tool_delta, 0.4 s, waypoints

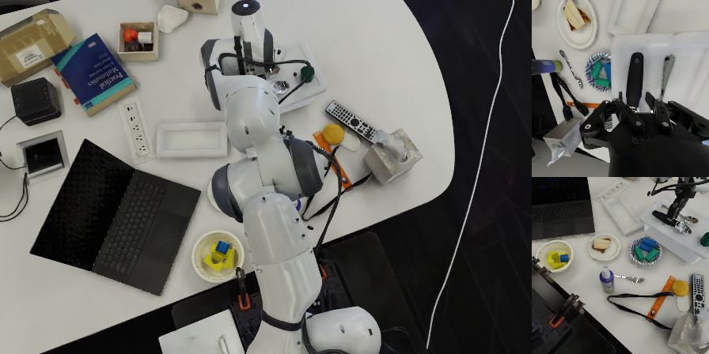R -26 1295 637, 8 98 -19, -38 21 90, 55. Camera 1443, -1 96 27, 100 1 0

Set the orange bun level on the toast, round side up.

R500498499500500500499
